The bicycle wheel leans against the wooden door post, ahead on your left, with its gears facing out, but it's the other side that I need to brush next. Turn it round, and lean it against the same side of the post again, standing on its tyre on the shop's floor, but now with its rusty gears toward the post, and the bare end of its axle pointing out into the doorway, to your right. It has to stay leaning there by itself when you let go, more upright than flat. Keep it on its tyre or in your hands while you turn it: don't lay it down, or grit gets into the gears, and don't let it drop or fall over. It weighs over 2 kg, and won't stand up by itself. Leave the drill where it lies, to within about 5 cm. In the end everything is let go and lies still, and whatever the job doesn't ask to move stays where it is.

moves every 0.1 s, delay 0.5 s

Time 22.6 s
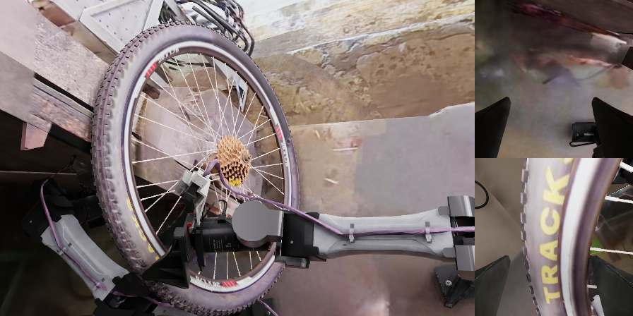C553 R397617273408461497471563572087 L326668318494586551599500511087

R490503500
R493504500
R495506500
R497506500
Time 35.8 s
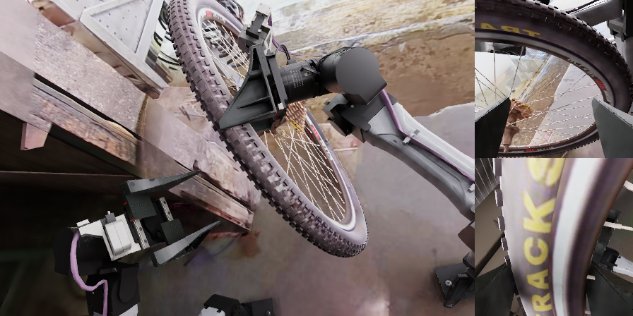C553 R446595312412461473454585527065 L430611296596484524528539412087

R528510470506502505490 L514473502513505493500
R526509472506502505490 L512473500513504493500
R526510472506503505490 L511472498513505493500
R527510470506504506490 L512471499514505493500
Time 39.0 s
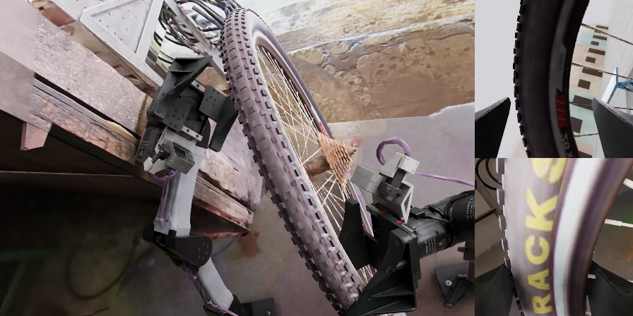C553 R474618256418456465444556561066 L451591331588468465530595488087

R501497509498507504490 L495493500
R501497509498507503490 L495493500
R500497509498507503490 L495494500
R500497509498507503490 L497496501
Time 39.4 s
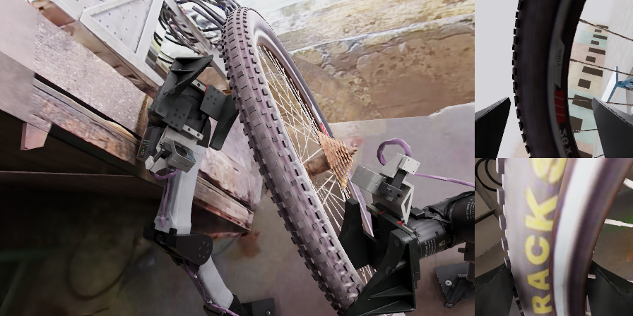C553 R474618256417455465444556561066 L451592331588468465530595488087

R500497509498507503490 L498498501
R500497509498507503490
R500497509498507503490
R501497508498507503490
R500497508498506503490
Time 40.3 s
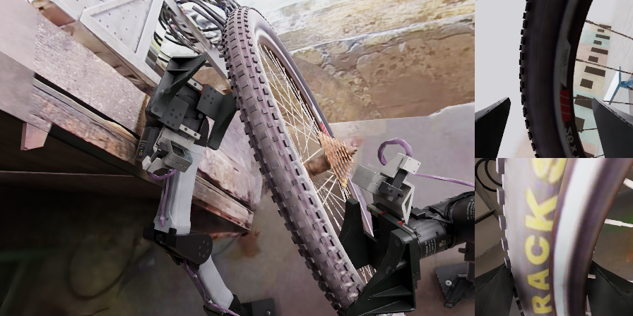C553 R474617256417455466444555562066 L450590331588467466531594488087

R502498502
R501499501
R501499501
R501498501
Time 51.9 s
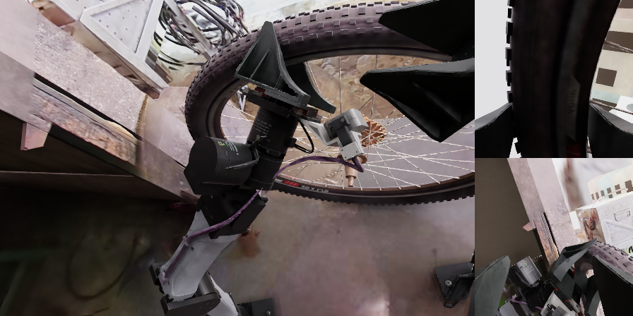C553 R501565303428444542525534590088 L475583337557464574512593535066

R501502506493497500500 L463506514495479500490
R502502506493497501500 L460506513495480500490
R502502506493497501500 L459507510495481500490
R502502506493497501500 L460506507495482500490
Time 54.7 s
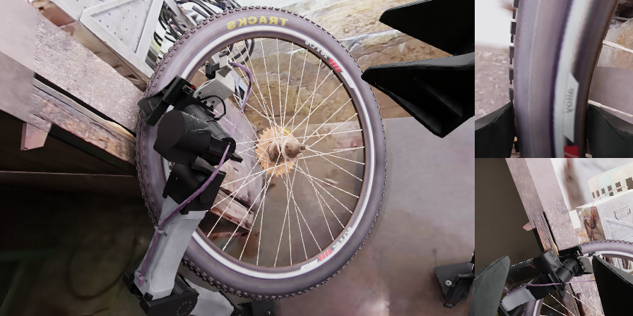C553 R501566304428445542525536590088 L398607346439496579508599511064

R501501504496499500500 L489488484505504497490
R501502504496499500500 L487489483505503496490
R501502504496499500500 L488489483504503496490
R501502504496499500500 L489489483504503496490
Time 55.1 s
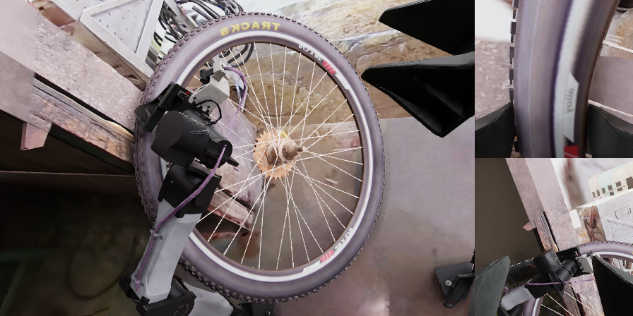C553 R501566304428445542525537590088 L394609344436497577509599511064

R501502504496499500500 L489489483505502496490
R501502504496499500500 L489489483505502496490
R501501504496499500500 L489489483505502496490
R501500503497499501500 L489489483505501496490
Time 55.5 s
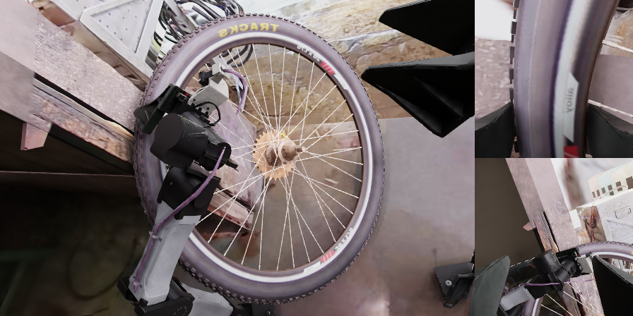C553 R501566304428445542525537590088 L394609344437497577509599511064

R501500502 L489489482505501496490
L489489483504501496490
L489489483504501496490
L489489482505501495490
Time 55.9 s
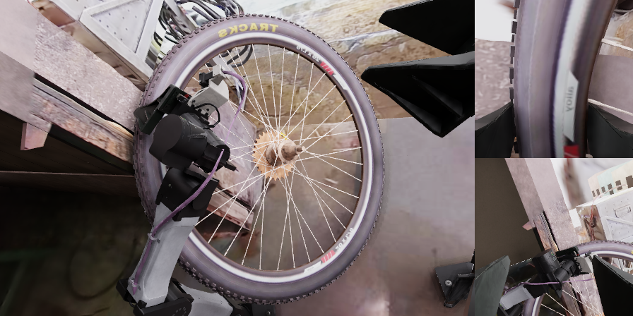C553 R501566305428446543525537589088 L394609344438497578509599510064

L495494491502500498524
L500500500500500500524
L503499498500503500521
L508498496499508500500
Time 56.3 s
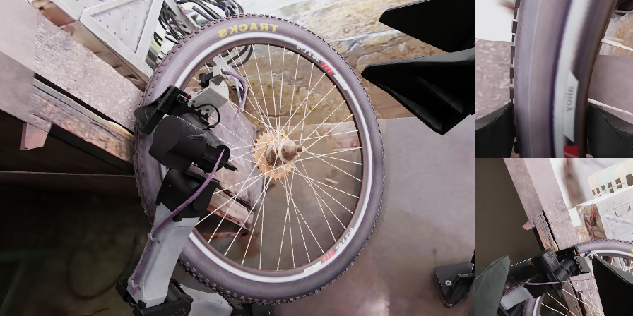C553 R501566305428446543524538589088 L394609344438497578509599511064

L516496491498515499500
L521491484500521495500
L524486479503526490500
L522483476504528486500
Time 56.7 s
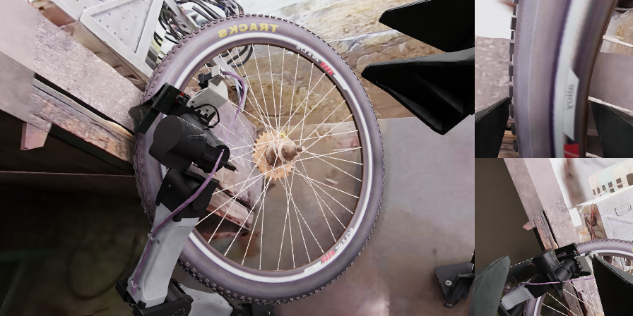C553 R501566305428446543524539589088 L394609343437497577509599511086

L521482473504529485500
L522482473503529484500
L521468481506529487500
L520453490509529488500
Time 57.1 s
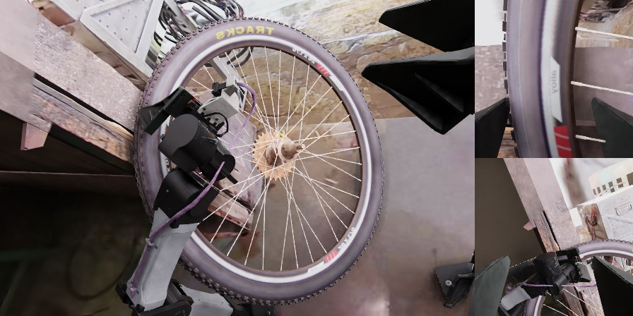C553 R501566305428446543524539589088 L399611341444502583503600500086

L517455489509530492500
L518463485506532496500
L519467471506532497500
L515460455507532493500
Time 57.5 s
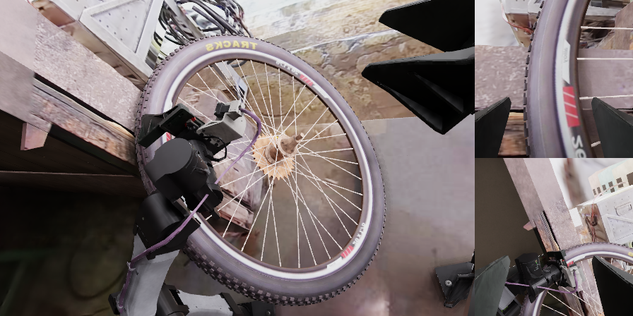C553 R501566305428446543524539589088 L405607334466506594512599498086

L507462454507526492500
L499470463506519492500
L499483475504513495500
L505491482502511498500
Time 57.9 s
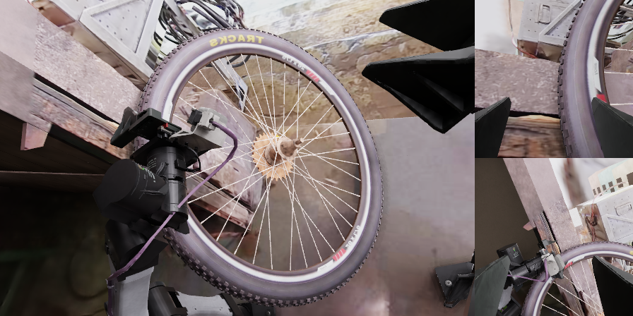C553 R502566305428446543524540589088 L410595330493501600522598501086

L506494485502510499500
L503493486502509499500
L500492486502508498500
L499492485502508498500
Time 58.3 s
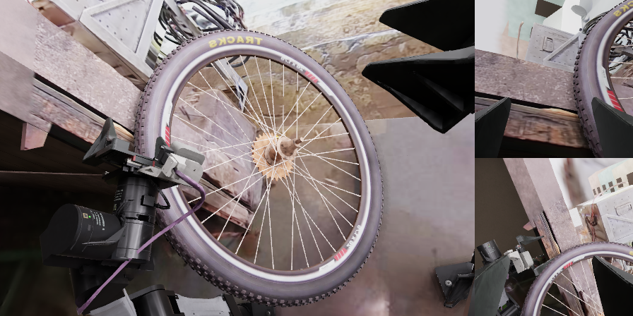C553 R502566305428446543524540589088 L411586319510495599530595502086

L497492486502507498500
L496493489501506499500
L493493491501504499500
L496494492502504498500
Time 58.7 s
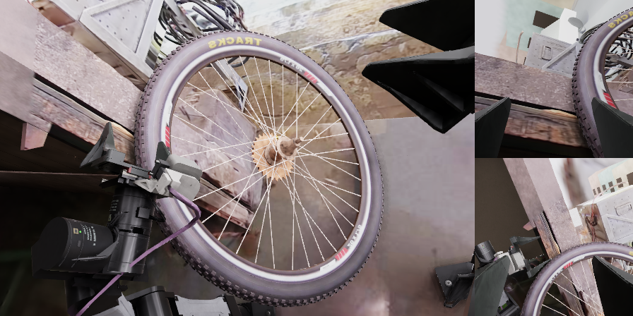C553 R502566305428446543524540589088 L414585316517494598532595500086

L502499495501504500500
L503500496500504502500
L500499495501504501500
L500498495501504500500
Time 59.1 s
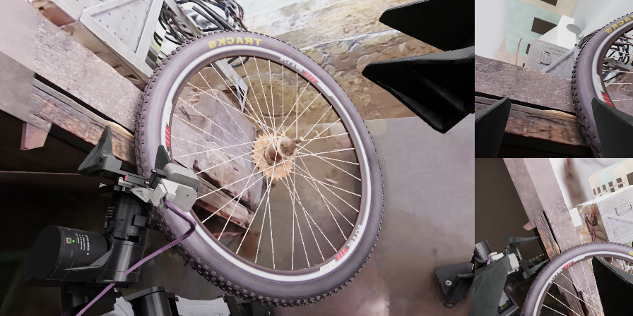C553 R502566305428446543524540589088 L413583313520493598534594500086

L501499495501504501500
L500499495501504501500
L500499495501504501500
L499498495501504501500
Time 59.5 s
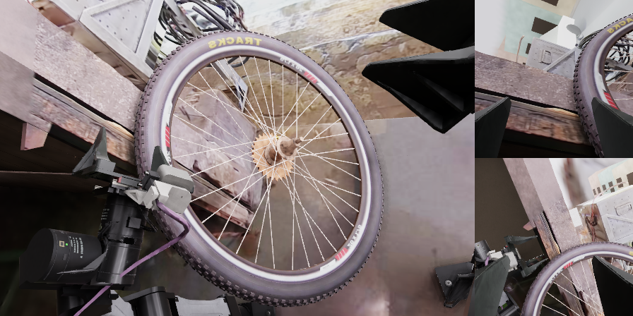C553 R502566305428446543524540589088 L413583313520493598534594500086

L498497494501504501500
L498497494501504501500
L498497494501504501500
L498497494501504501500
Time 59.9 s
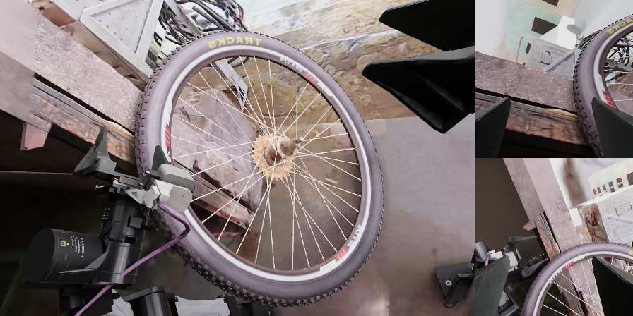C553 R502566305428446543524540589088 L414583313520493598534594500086

L498497494501504501500
L497497495501504500500
L496497496
L499498498
L503500499
L505500500
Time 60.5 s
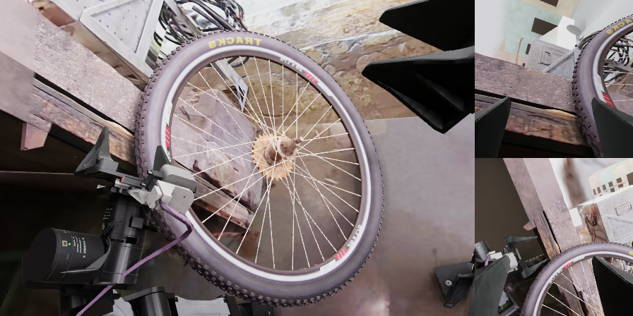C553 R502566305428446543524540589088 L414583313521493598533594500086

L505500500
L505500500
L505500500
L505500500
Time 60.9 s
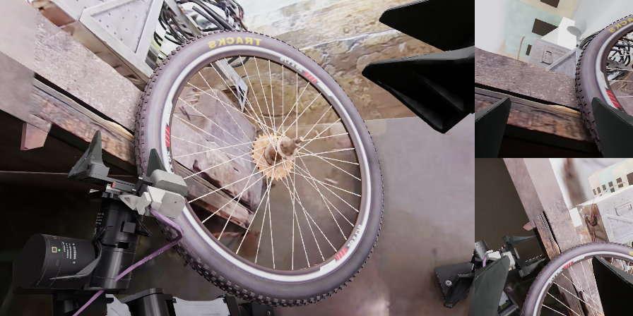C553 R502566305428446543524540589088 L412582312521492598534594500086

L505500500
L504500500
L503500500
L502500500
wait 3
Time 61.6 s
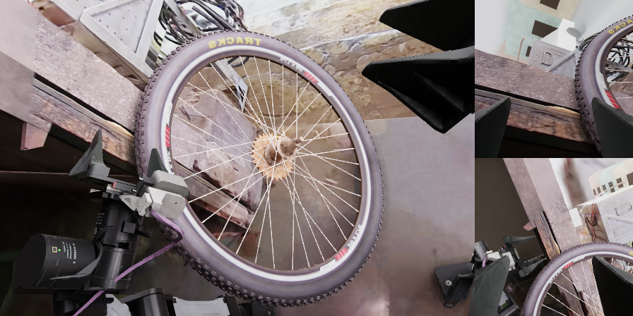C553 R502566305428446543524540589088 L413582312522492597534594500086

hold
hold
hold
hold
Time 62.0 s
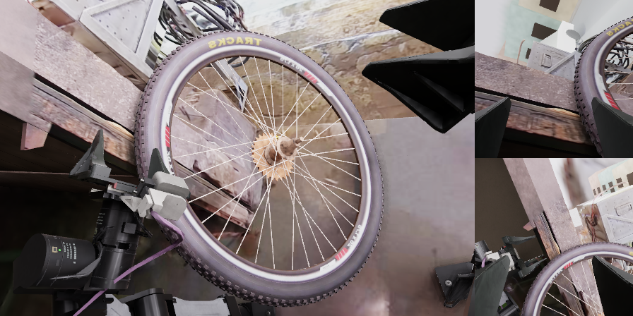C553 R502566305428446543524540589088 L413582312523492597534594500086

done
